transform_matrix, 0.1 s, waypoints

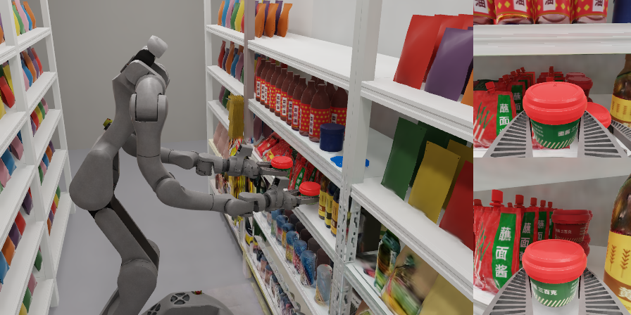R 632 56 56, 86 48 -16, 49 -87 0, 83. L 523 141 145, 98 12 -16, 12 -99 0, 82. Base. Camera 153 -1653 864, 9 93 -34, 100 -10 0
right matrix: 0.135 0.486 0.863 0.632 0.077 -0.874 0.480 0.056 0.988 0.001 -0.156 0.056; gripper: 0.083
left matrix: 0.161 0.122 0.979 0.523 0.016 -0.992 0.121 0.141 0.987 -0.003 -0.162 0.145; gripper: 0.082
base: 0.000 0.000 0.000

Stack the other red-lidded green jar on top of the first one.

right matrix: 0.146 0.487 0.861 0.627 0.080 -0.873 0.481 0.056 0.986 -0.002 -0.166 0.060; gripper: 0.060
left matrix: 0.160 0.127 0.979 0.523 0.011 -0.992 0.127 0.141 0.987 -0.009 -0.160 0.145; gripper: 0.060
base: 0.000 0.001 -0.001
